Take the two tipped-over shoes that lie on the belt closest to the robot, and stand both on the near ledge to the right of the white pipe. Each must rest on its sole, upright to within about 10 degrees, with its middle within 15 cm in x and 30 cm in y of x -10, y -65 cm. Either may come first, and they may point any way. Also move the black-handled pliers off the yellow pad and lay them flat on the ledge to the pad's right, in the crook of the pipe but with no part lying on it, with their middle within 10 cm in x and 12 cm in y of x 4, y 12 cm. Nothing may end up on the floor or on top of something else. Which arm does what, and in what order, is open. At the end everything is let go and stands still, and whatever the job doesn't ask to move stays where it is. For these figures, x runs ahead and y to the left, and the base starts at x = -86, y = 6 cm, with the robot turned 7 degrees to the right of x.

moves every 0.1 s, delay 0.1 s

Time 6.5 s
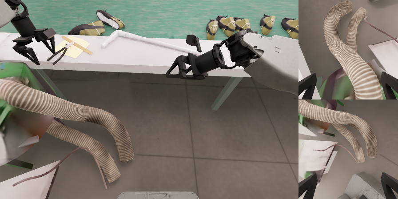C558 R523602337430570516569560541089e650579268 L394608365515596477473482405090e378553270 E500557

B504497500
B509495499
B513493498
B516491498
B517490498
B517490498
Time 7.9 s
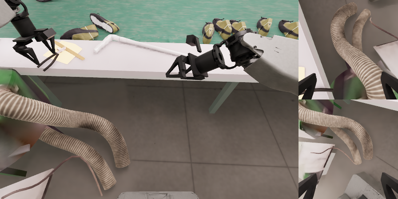C557 R524601344430570516569560541089e651578275 L395607372515596477473482405090e379552277 E500557

B517490497
B517490497
B517490498
B517490498
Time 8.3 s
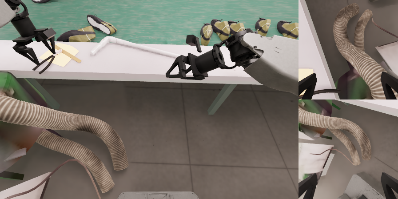C557 R525601348430570516569560541089e652577279 L396606377515596477473482405090e380551281 E500557

B517490497
B517490497
B517490497
B517490498
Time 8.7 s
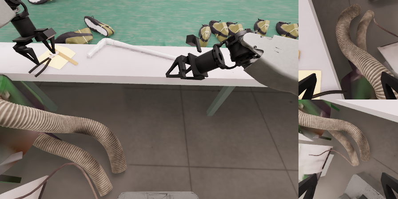C556 R521596344430570516569560540089e648573274 L392602373515596477473482405090e375546277 E500557

B517490498
B517489497
B517489497
B517489497
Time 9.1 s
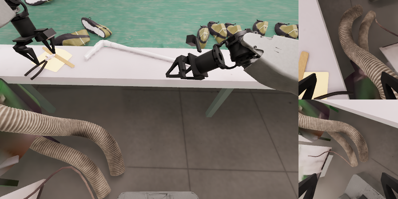C557 R526601342430570516569560540089e652578273 L396607371515596477473482405090e380552275 E500557

B517490498
B517490498
B517490498
B517490497
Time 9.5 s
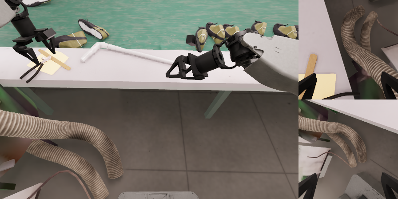C557 R525602345430570516569560541089e652579276 L395608373515596477473482405090e380553278 E500557

B517490497
B517490497
B517490497
B517490498
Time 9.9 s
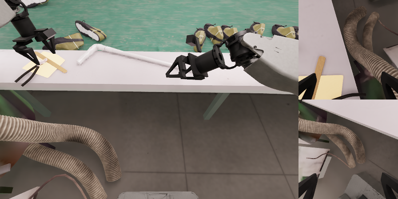C557 R525601342430570516569560540089e651577272 L396606371515596477473482406090e379551276 E500557

B517490498
B517490497
B517490497
B517490497
